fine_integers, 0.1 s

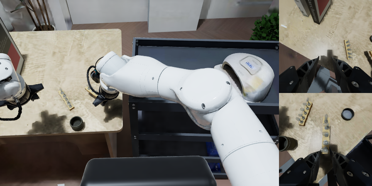R 524 134 50, 21 25 -95, 76 -64 0, 21. L 459 392 133, 30 17 -94, 49 -87 0, 34. Camera 4 12 832, 58 -2 -82, -2 -100 1
52407,13356,4970,-26932,-12522,-4539,2117,45870,39192,13275,-29108,-7561,-5243,3362

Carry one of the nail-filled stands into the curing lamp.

52550,11336,9121,-28098,-10180,-4894,0,45867,39183,13266,-29107,-7561,-5238,3420
